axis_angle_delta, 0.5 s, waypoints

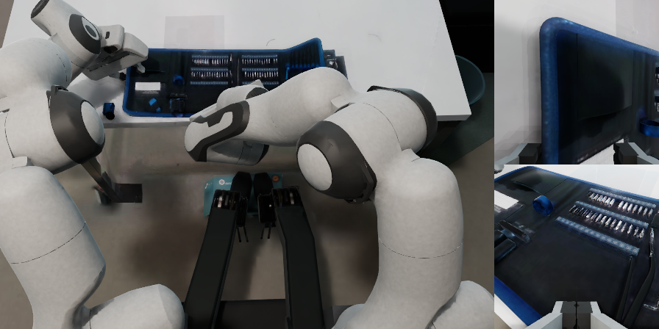R 583 82 17, 49 34 -80, 52 -85 -5, 1. L 689 327 34, -2 -49 -87, -2 -87 49, 53. Camera -18 29 986, 40 -1 -91, -3 -100 0

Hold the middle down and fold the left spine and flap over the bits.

right position: -0.8 -0.4 -2.9; rotation: -0.21 0.88 0.43 2.5; gripper: 0.0
left position: -0.3 -1.7 3.9; rotation: -1.00 -0.05 -0.01 18.2; gripper: 3.6
